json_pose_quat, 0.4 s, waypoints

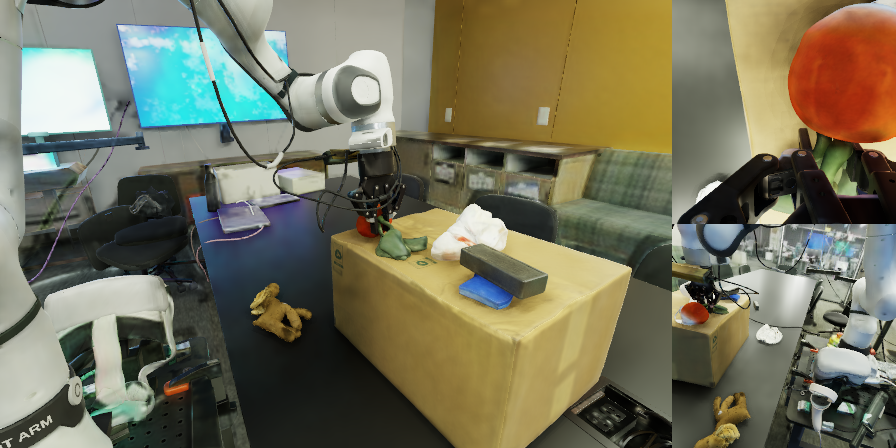R 588 160 301, 2 -13 -99, 100 8 1, 27. Camera 242 -427 560, 36 87 -35, 92 -39 -4
{"arm": {"position": [0.588, 0.160, 0.301], "rotation": [0.051, 0.678, 0.732, -0.044], "gripper": 0.027}}

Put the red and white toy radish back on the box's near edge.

{"arm": {"position": [0.588, 0.161, 0.300], "rotation": [0.049, 0.674, 0.735, -0.047], "gripper": 0.064}}
